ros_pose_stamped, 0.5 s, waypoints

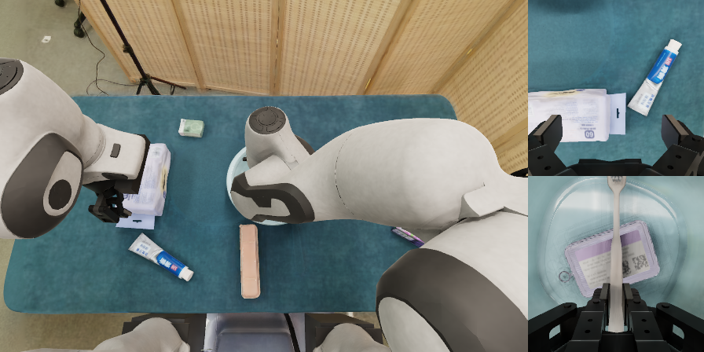R 435 -22 61, -2 2 -100, -99 -11 1, 11. L 325 242 297, -1 1 -100, -100 4 1, 85. Camera 151 -29 839, 37 1 -93, 3 -100 0
right_pose: {position: {x: 0.4346, y: -0.0219, z: 0.0615}, orientation: {x: -0.745, y: 0.667, z: 0.012, w: 0.001}}
right_gripper: {position: 0.0109}
left_pose: {position: {x: 0.3253, y: 0.2418, z: 0.2966}, orientation: {x: -0.693, y: 0.721, z: 0.004, w: 0.001}}
left_gripper: {position: 0.0849}

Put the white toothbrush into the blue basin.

right_pose: {position: {x: 0.4416, y: -0.0208, z: 0.0627}, orientation: {x: -0.741, y: 0.671, z: 0.001, w: -0.001}}
right_gripper: {position: 0.0299}
